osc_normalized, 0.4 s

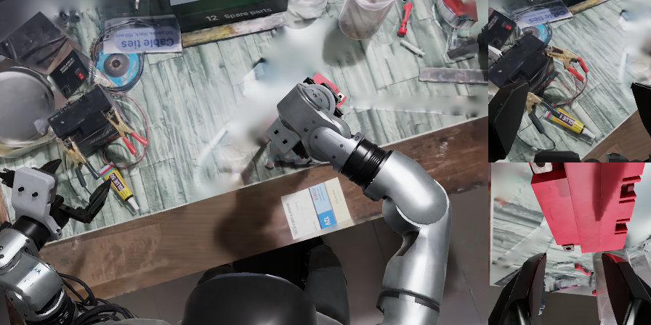R 364 -92 122, 31 -29 -91, 75 66 4, 42. L 220 286 194, 75 -30 -59, -34 -94 5, 82. Camera 159 1 864, 13 6 -99, 4 -100 -5

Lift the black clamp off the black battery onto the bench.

[-0.039, -0.314, 0.104, 0.008, 0.010, 0.276, -0.99, 0.000, 0.000, 0.000, 0.000, 0.000, 0.000, -1.00]
